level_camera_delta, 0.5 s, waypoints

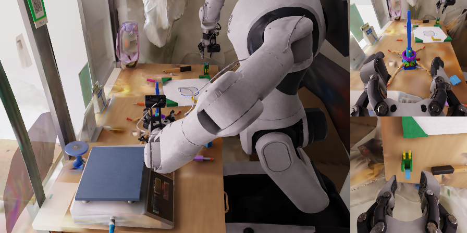R 180 714 1593, 0 100 -2, -100 0 -9, 44. L -57 619 888, -9 9 99, 100 0 9, 81. Camera 825, 0 58 82, 100 0 0

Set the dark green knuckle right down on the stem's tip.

R504502508503500499501 L501501500500500500501
